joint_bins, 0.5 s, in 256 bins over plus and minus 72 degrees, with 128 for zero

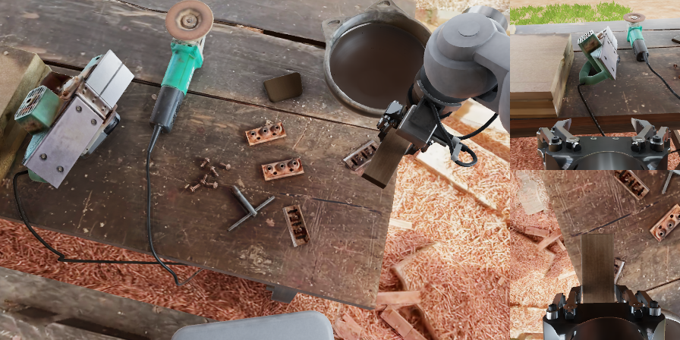R joints -97 -39 60 103 18 19 -68, 447 -302 139, 7 -1 -100, 62 78 3, 46. L joints 137 -50 -110 -123 -55 31 47, 299 451 154, 75 -29 -59, -37 -93 -2, 88. Camera 130 -6 885, 37 -4 -93, -12 -99 0

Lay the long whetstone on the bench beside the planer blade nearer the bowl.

114 134 124 140 101 143 145 89 128 128 128 128 128 128 128 255
